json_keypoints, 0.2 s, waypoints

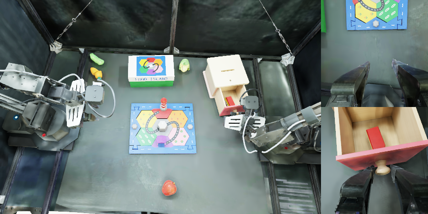R 92 -290 56, 72 3 -70, 4 -100 -1, 25. L 0 249 210, 8 -41 -91, -99 -10 -4, 36. Camera -271 19 890, 41 1 -91, 5 -100 1
{"right": {"points": [6.1, -294.4, 139.5, 91.2, -268.2, 56.0, 92.9, -312.7, 55.6]}, "left": {"points": [-8.8, 297.5, 319.7, -27.5, 245.9, 209.4, 28.0, 251.4, 211.5]}}

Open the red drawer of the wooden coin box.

{"right": {"points": [5.1, -294.0, 139.5, 89.8, -260.2, 55.8, 92.2, -320.8, 55.7]}, "left": {"points": [-8.6, 297.6, 319.5, -27.9, 246.0, 209.1, 28.8, 251.7, 211.3]}}
